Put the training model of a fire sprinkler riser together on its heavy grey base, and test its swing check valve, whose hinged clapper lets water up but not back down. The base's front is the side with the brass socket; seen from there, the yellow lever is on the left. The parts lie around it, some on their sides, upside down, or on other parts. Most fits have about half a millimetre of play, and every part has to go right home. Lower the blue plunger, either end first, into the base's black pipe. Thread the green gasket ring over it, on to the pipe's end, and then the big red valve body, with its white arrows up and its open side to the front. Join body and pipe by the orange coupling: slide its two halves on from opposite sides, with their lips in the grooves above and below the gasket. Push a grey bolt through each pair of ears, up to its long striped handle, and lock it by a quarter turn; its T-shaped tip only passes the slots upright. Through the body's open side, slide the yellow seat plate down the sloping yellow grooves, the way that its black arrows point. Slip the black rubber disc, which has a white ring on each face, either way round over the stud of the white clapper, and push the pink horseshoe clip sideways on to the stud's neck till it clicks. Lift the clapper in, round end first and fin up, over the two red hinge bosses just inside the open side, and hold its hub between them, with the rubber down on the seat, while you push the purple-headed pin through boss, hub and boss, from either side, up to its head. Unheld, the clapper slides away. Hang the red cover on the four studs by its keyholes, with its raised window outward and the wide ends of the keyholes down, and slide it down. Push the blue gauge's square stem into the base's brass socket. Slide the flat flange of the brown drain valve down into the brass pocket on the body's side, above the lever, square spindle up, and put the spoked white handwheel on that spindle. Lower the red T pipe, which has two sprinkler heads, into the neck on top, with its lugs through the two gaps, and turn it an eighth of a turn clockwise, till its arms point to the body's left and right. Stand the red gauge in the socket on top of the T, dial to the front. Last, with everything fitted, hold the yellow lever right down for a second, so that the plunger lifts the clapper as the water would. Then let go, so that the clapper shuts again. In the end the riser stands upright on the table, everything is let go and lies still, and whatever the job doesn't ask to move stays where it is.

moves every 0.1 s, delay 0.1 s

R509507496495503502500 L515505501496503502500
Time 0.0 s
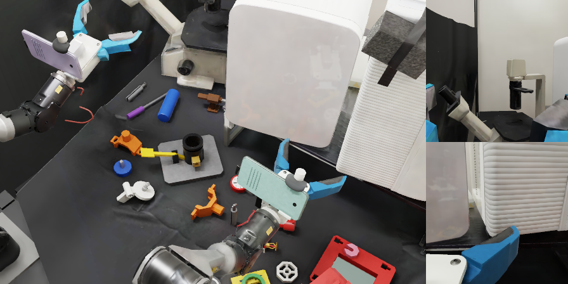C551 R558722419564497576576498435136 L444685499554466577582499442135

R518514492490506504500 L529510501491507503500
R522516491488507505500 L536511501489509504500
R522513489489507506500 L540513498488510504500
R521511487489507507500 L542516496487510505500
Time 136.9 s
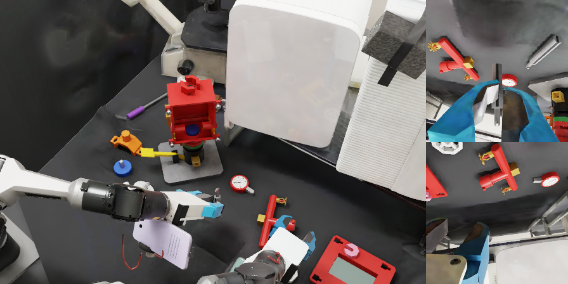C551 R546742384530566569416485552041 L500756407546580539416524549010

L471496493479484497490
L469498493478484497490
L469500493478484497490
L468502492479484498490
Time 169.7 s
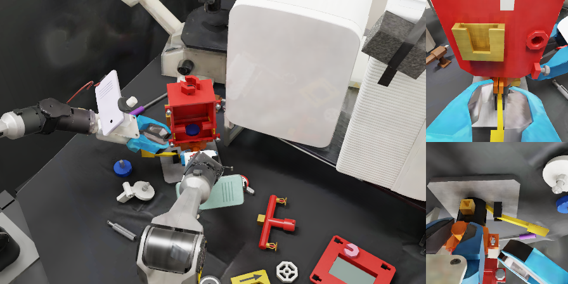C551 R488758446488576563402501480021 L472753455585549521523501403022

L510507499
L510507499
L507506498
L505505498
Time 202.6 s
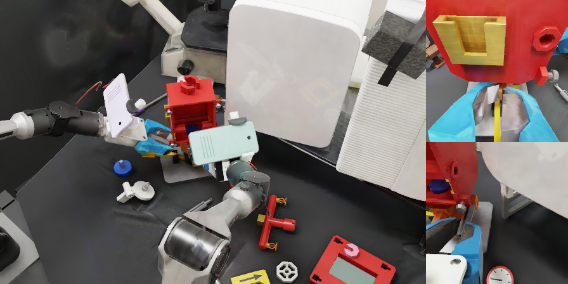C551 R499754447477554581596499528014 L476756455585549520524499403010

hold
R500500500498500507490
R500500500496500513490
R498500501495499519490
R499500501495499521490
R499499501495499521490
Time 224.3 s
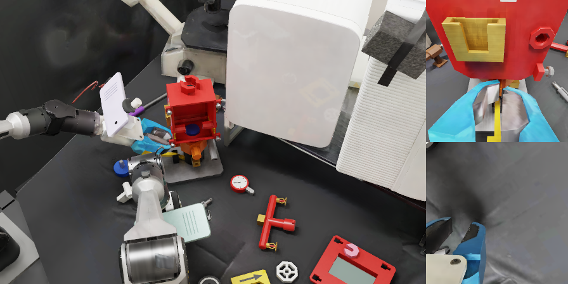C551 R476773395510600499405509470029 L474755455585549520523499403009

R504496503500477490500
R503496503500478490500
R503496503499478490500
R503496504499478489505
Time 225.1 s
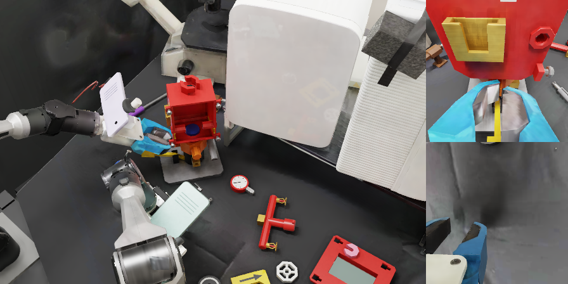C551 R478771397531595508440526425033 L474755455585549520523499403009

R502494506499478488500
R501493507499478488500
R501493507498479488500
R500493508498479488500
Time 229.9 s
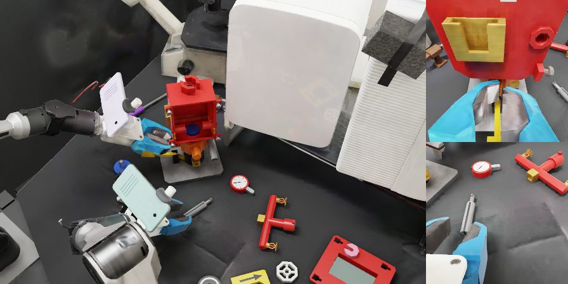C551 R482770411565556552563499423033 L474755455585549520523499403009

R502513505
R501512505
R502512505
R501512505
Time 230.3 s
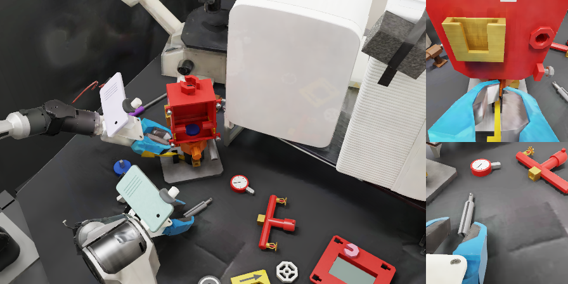C551 R483773412565556552563499423033 L474755455585549520523499403009

R501510503
R499507502
R499506501
R499505501
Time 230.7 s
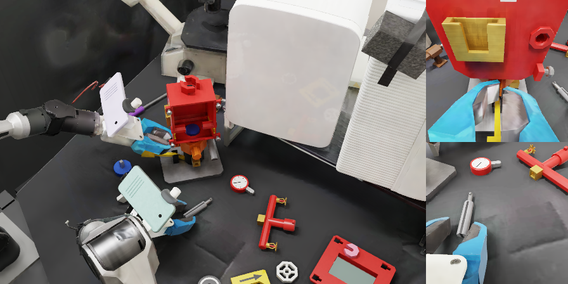C551 R484774413564556553564499423033 L474755455585549520523499403009

R499505501
R499505501
R499504500
R499503500
R499503500
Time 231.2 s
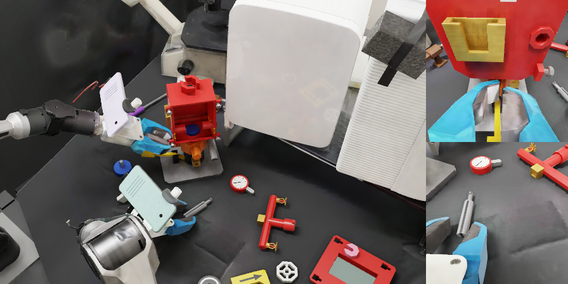C551 R484775413564556553563500423033 L474755455585549520523499403009

R499503500
R499502499
R499502499
R499502499
R499502499
R499502499
R499502499
R499502499
R499502499
R499502499
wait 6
R499501500499500500466
R499501500499500499466
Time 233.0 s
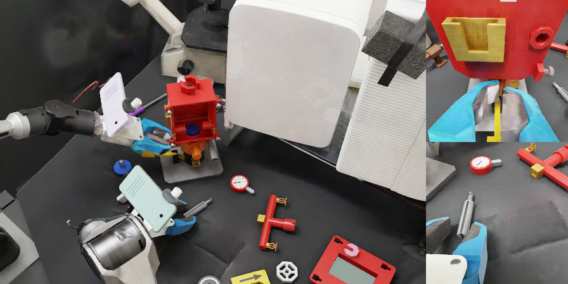C551 R484775413564556553564501423026 L474755455585549520523499403009

R501501499499501499482
R501500499500501499487
R501500499500501499487
R502500499500501499487
R502486498
R502471498
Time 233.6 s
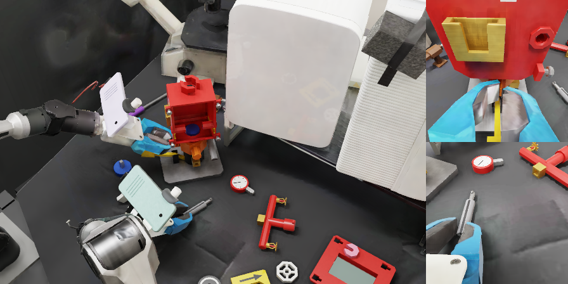C551 R483775414563556553564501423014 L474755455585549520523499403009

R498452498500501502490
R494434500503502505490
R492431498505505511490
R493438491504508516490
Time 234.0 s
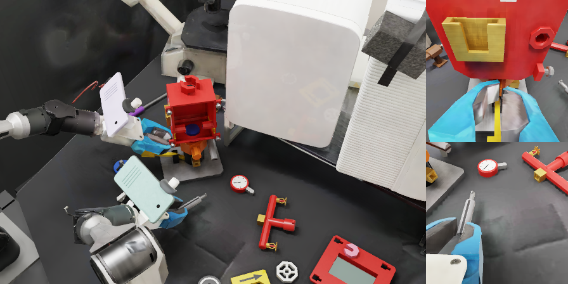C551 R479763413558562553565504424014 L474755455585549520523499403009

R495454485503511519490
R498466482503513521490
R501476482503515520490
R502481482503517520490
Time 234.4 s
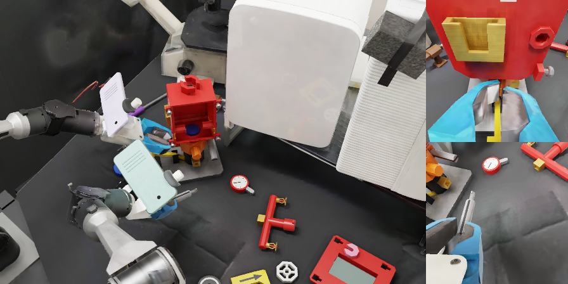C551 R475754410548572550556518419014 L474755455585549520523499403009

R502484483502518520490
R501485483503519520490
R501487483503520520490
R500488483502520520490
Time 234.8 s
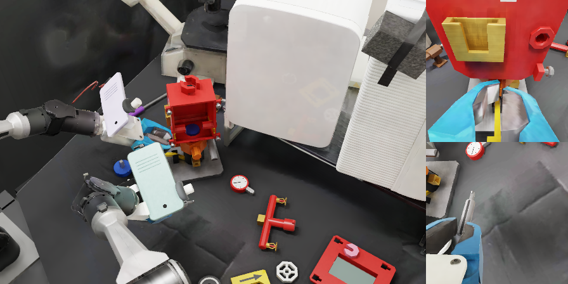C551 R472753405539581543537529412014 L474755455585549520523499403009

R500489484502521520490
R499489485501521519490
R498490486501522519490
R497491487501522518490
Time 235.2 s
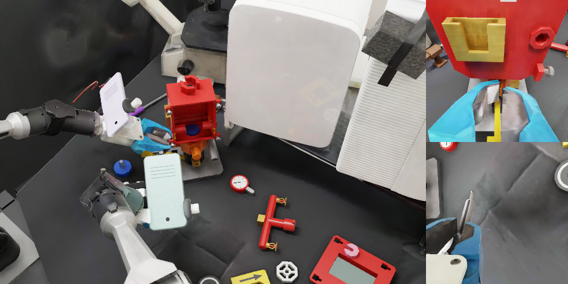C551 R471754400529588536511535407014 L474755455585549520523499403009

R496491488501522518490
R495490490502521518490
R494489492502521518490
R493490493502521518490
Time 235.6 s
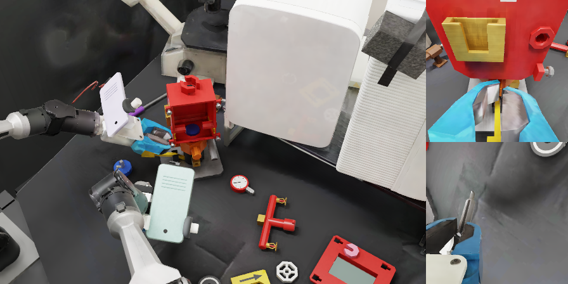C551 R468755396518593530480534408014 L474755455585549520523499403009

R492491494501521518490
R491491495501521518490
R490491497501521518490
R490490498501522518490
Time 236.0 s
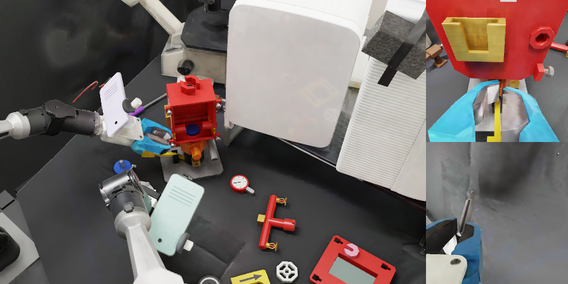C551 R465755394508596527454527415014 L474755455585549520523499403009

R491490499501522518490
R491490499501522517490
R491489500501521517490
R491489501501521517490
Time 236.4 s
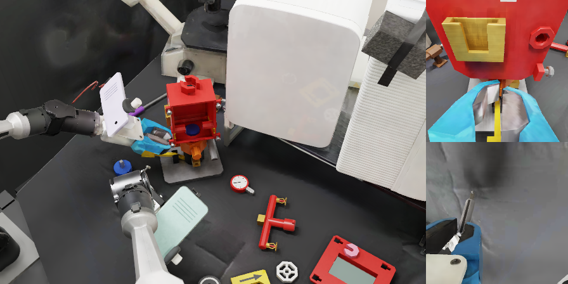C551 R462756394497597525431516429014 L474755455585549520523499403009

R491489502501521517490
R491489502500522516490
R492488503500522516490
R492488504500522516490
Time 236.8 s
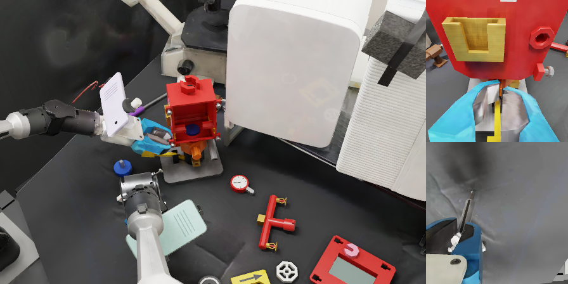C551 R459756394487596526415503448014 L474755455585549520523499403009

R493488504500521516490
R494487505499521516490
R494487505499522516490
R494487506499522516490
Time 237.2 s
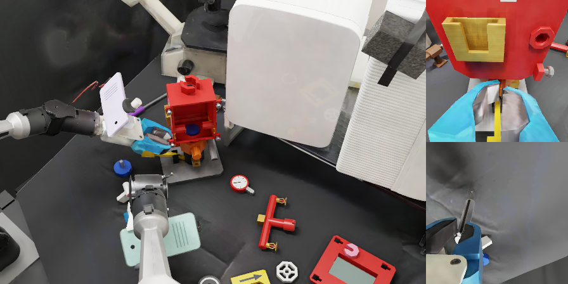C551 R458756395480594527406489467014 L474755455585549520523499403009

R494487506499522516490
R494486506499521516490
R496487505500514511490
R497487503501507506490
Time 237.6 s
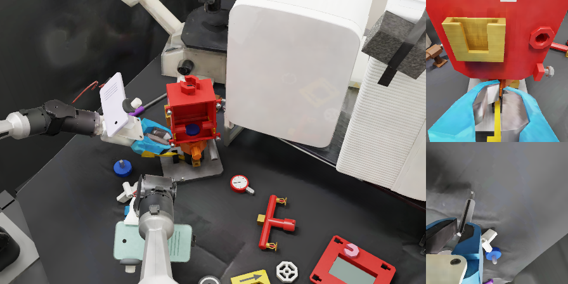C551 R456755397471591530404472493014 L474755455585549520523499403009

R498488502502503503490
R499488501503501502490
R499488501
R499488501
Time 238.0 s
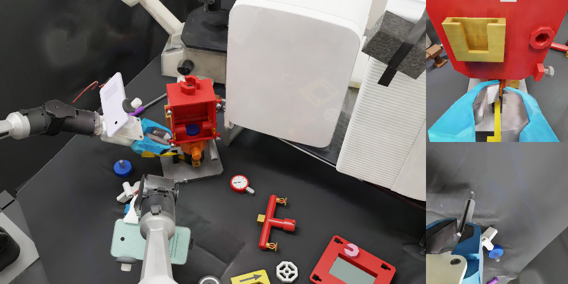C551 R456755397470590531405471495014 L474755455585549520523499403009

R499491501
R499494501
R500496500
R500497500
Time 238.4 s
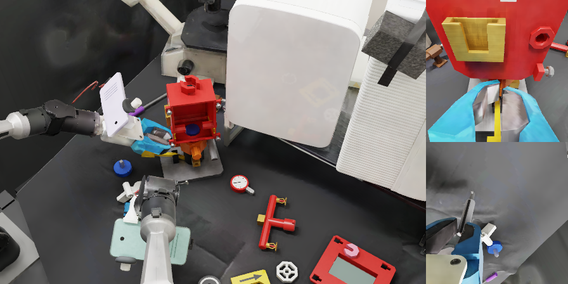C551 R456753397470590533405470495014 L474755455585549520523499403009

R499498500
hold
hold
hold
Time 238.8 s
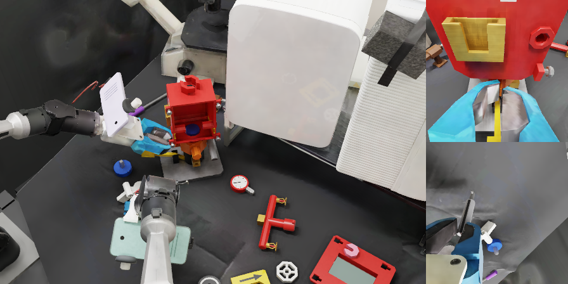C551 R456752398470589533405470495014 L474755455585549520523499403009

hold
hold
hold
R499500502498506504490
R499499504497513509490
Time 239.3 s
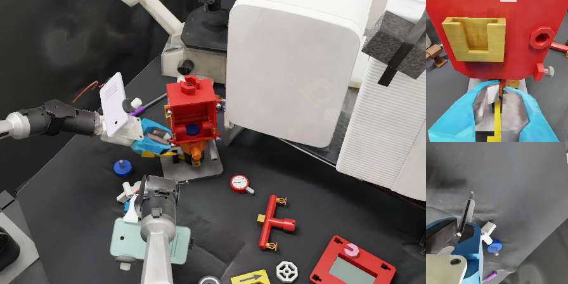C551 R456752398469589533405469495014 L474755455585549520523499403009

R498499506495519513490
R499499508495521514490
R500500509495522515490
R502501510495522515490
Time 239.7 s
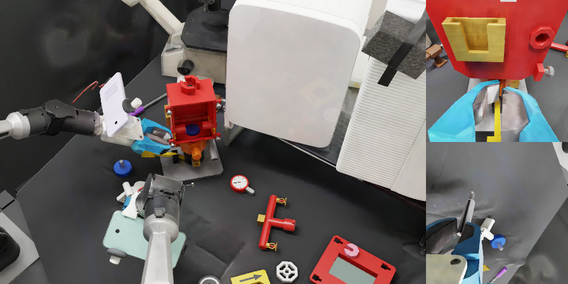C551 R454750399463586536412456516014 L474755455585549520523499403009

R503502511494523515490
R503503511494522515490
R504504511494522514490
R505505510494522514490
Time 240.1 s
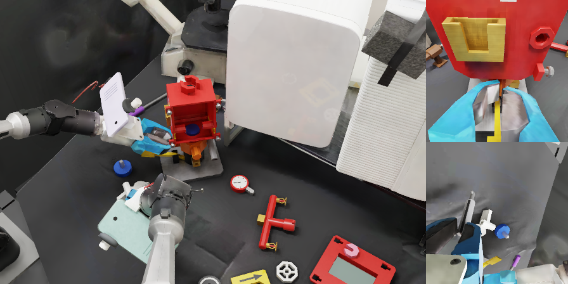C551 R454749401459582540424445535014 L474755455585549520523499403009

R505506511493523515490
R506506511493523515490
R507505511493522515490
R507505511493522515490
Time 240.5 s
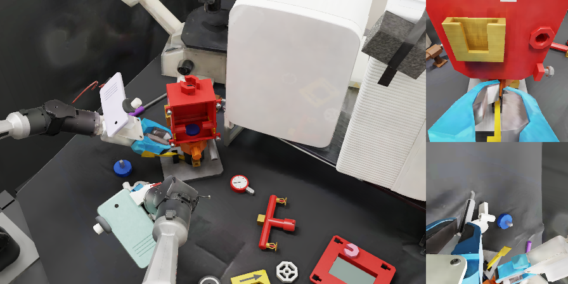C551 R455748404456577546444437554014 L474755455585549520523499403009

R508506511492522515490
R508507512492522515490
R510507512492522516490
R510507511492522516490
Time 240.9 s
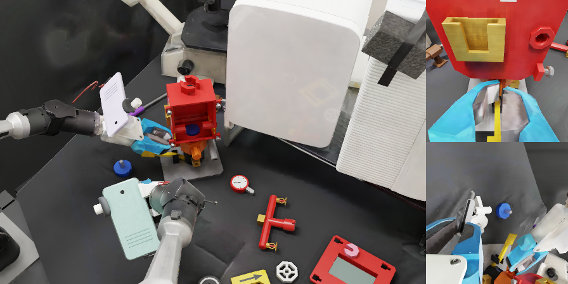C551 R457748408454572552472433569014 L474755455585549520523499403009

R511507511492522516490
R511507511492522515490
R512508511492522515490
R512508511492522516490
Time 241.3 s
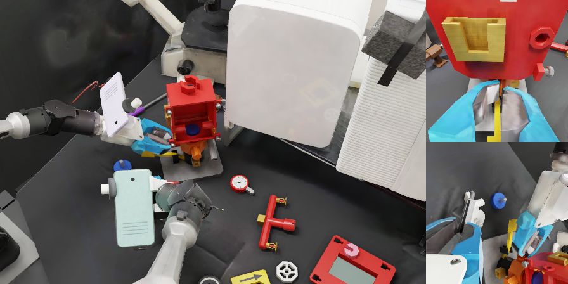C551 R459747411455568557497435576014 L474755455585549520523499403009

R513508511492522516490
R514508511492521516490
R515509511492521517490
R515509511492521517490
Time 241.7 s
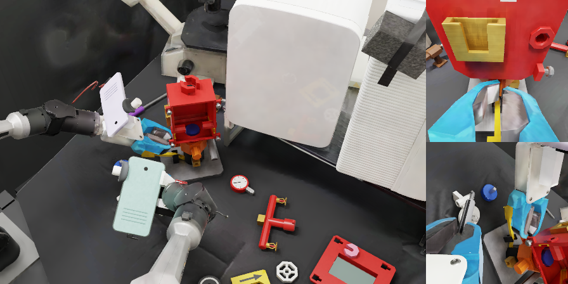C551 R462747415456564563525441577014 L474755455585549520523499403009

R515510510492522517490
R515510510492522517490
R516510510492522517490
R517511510492521517490
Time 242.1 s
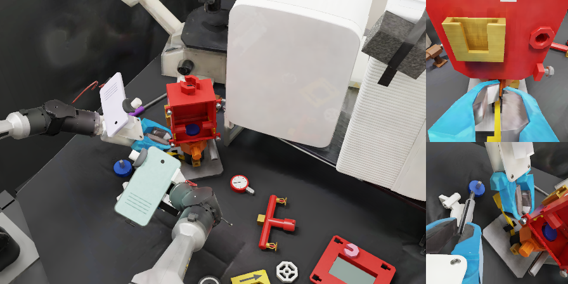C551 R466747419460560570554454570014 L474755455585549520523499403009

R518512510492521517490
R519512509491521517490
R519513509491521517490
R519514509492521518490
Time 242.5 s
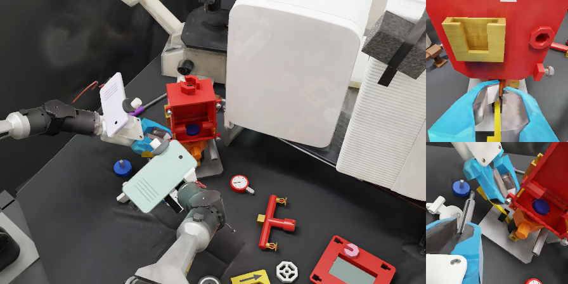C551 R471747422466558574575469558014 L474755455585549520523499403009

R519515509492521518490
R520516509492521518490
R519519511492521517490
R518521512492520515490
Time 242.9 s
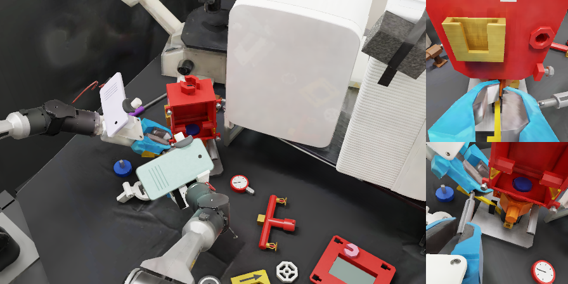C551 R476749426471556578589485544014 L474755455585549520523499403009

R514520510493516512490
R507516509495510508490
R502512509496505505490
R498510509497502503490
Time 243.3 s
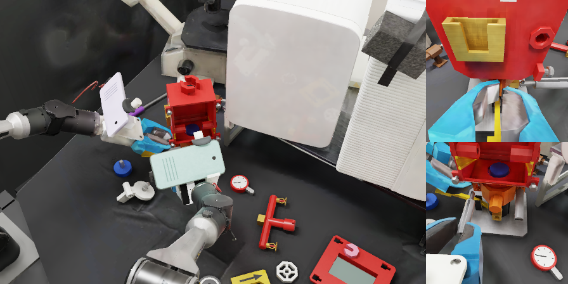C551 R481753430477556579596497529014 L474755455585549520523499403009

R498507509498502502490
R498507508
R499507508
R499507509
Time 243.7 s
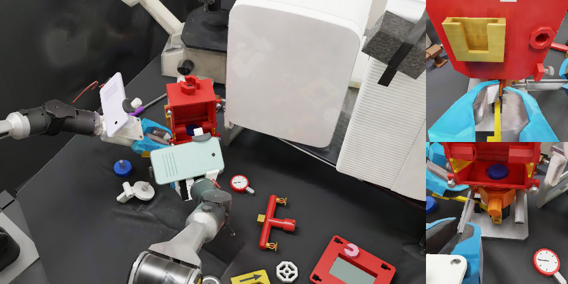C551 R480753432477556579596498529014 L474755455585549520523499403009

R499506507
R500506503
R500506501
R500507500
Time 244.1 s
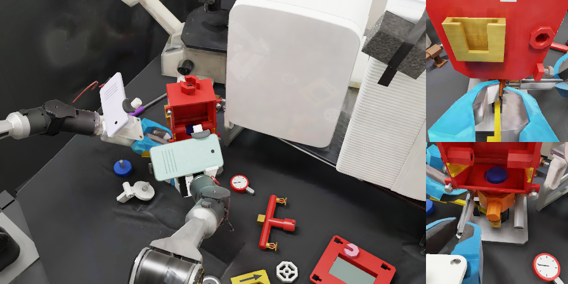C551 R480753434477556579596498529014 L474755455585549520523499403009

R500507500
R500507500
R501505500
R501503500
hold
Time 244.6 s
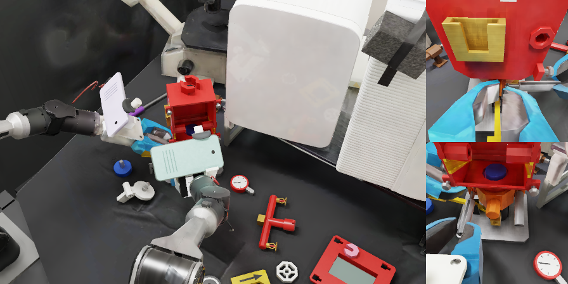C551 R480755434477557579596499528014 L474755455585549520523499403009

hold
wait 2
R499499500498500501490
R499498501497500502490
R498499501497499501490
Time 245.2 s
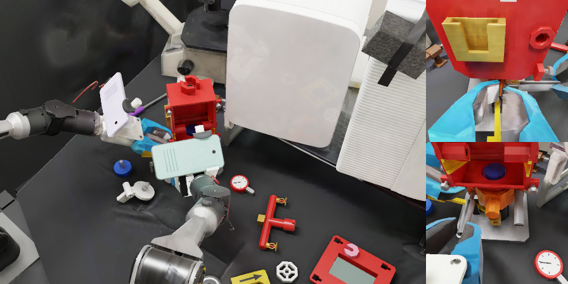C551 R480754435478558578596501526013 L474755455585549520523499403009

R497501500
R497502499
R497501498
R497501498
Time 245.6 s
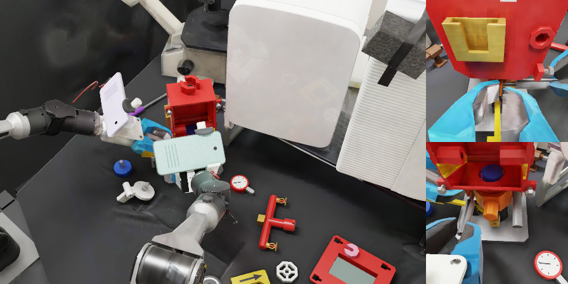C551 R480754436477559578596502526013 L474755455585549520523499403009

R496501498
R496501498
R497501498
R497500498
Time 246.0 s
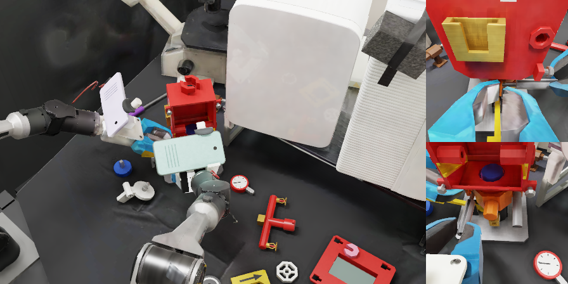C551 R480754436477559577596502527013 L474755455585549520523499403009

R497500499
hold
hold
hold
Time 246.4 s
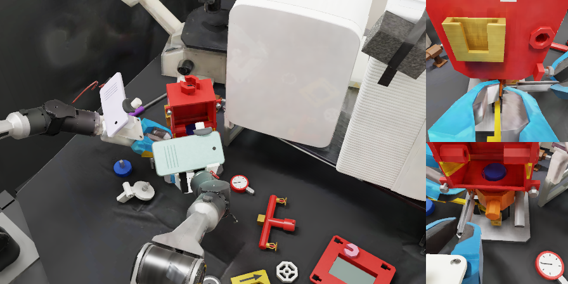C551 R479755435476559577596502528013 L474755455585549520523499403009

hold
R499500501
R499500502
R499499502
R499500502
R500500502
R500501502
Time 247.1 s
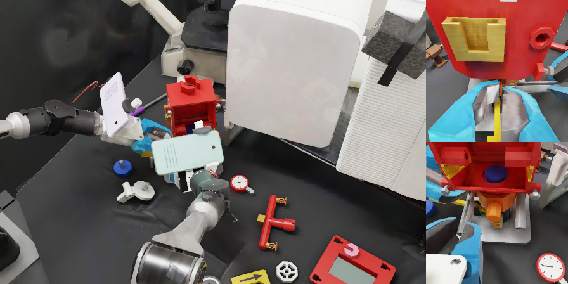C551 R479754436476559577596502528013 L474755455585549520523499403009

R500501503
R500501503
R499500503
R499500504
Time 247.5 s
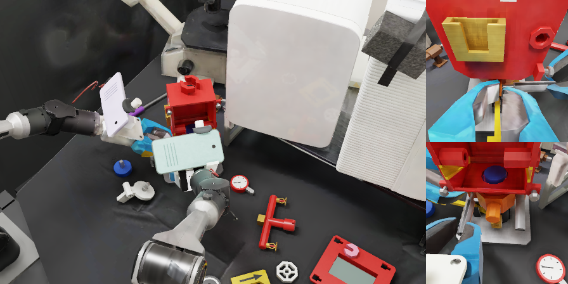C551 R479754437476559577596502528013 L474755455585549520523499403009

R499500505
R499501505
R499501506
R498501506
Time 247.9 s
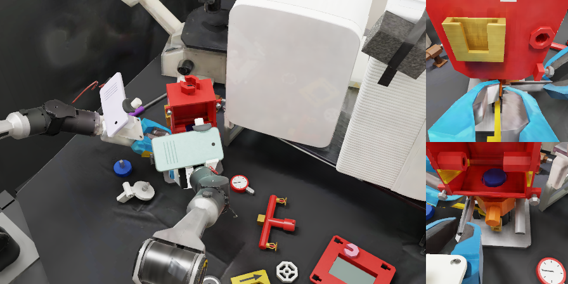C551 R479754438476559577596503528013 L474755455585549520523499403009

R498500507
R498501507
R498501507
R499500505
